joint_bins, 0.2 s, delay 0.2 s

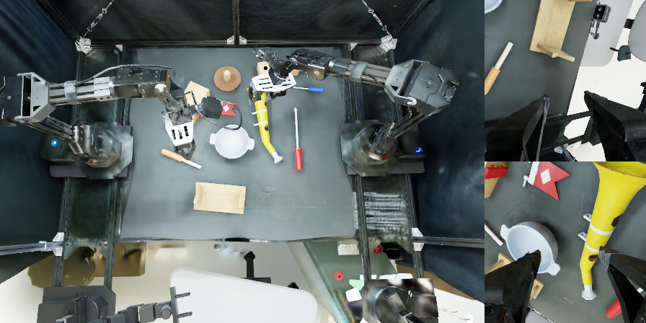R joints -31 3 21 24 51 28, 140 -76 135, -13 40 -91, 32 -85 -42, 61. L joints 6 -7 6 -28 86 -10, -67 133 273, -46 -13 -88, -84 -26 47, 38. Camera -266 -8 1058, 21 -1 -98, -1 -100 1

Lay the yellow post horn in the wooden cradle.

116 140 129 144 138 106 255 129 135 119 120 145 124 155
